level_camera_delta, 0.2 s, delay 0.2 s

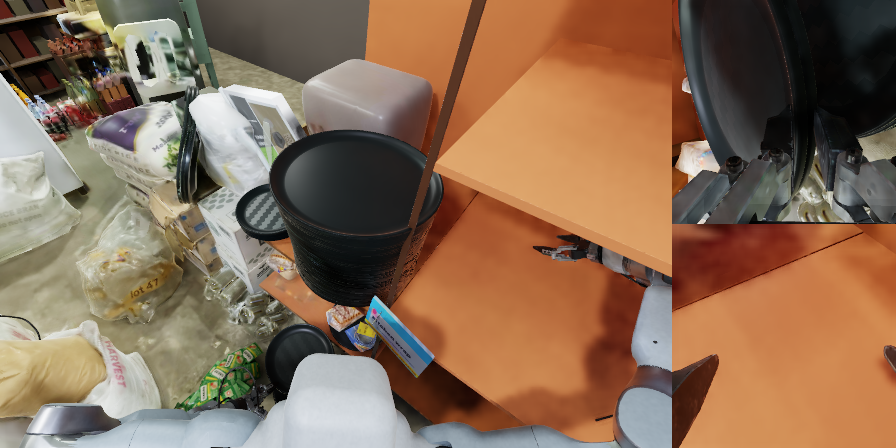R 617 700 567, -37 59 72, 90 5 42, 101. L -207 1221 315, 59 58 56, -41 82 -40, 13. Camera 1305, 1 74 67, 100 -1 0

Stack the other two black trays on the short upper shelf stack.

L434425535501480500487
